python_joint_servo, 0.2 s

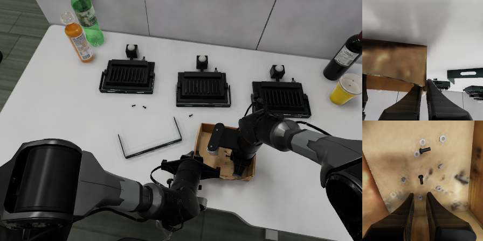R joints 33 111 -56 -5 40 -46, 269 -142 18, 0 0 -100, 99 -17 0, 16. L joints -76 118 -57 78 48 38, 240 -20 50, 73 -4 -68, -2 100 -8, 6. Camera 13 -28 705, 45 9 -89, 19 -98 0
right.servo_j([0.584, 1.943, -0.969, -0.080, 0.693, -0.801])
right.gripper.move(0.016)
left.servo_j([-1.327, 2.063, -0.991, 1.357, 0.838, 0.664])
left.gripper.move(0.006)

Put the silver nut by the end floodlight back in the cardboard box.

right.servo_j([0.582, 1.930, -0.975, -0.078, 0.712, -0.801])
right.gripper.move(0.021)
left.gripper.move(0.003)
